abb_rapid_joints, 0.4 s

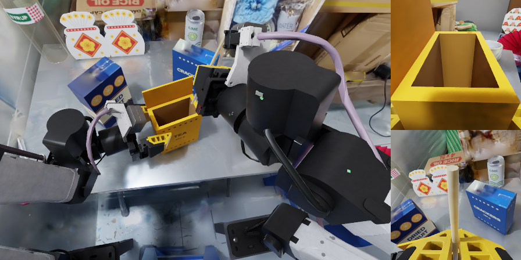R joints 35 49 43 -14 19 25, 288 -91 273, 91 25 -33, 15 -94 -30, 4. L joints -18 101 19 73 56 6, 271 -2 119, 28 -96 -10, -96 -28 2, 56. Camera 59 -8 551, 40 -15 -91, -16 -98 9
T_ROB_R: MoveAbsJ [35.0,49.3,42.6,-13.9,19.3,24.9], vmax, fine, tool0;
T_ROB_R: g_MoveTo 3.6;
T_ROB_L: MoveAbsJ [-18.3,101.3,18.7,73.4,55.7,6.2], vmax, fine, tool0;
T_ROB_L: g_MoveTo 55.8;

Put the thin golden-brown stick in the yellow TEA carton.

T_ROB_R: MoveAbsJ [41.0,50.0,37.8,-3.3,26.2,23.0], vmax, fine, tool0;
T_ROB_R: g_MoveTo 0.0;
T_ROB_L: g_MoveTo 45.8;
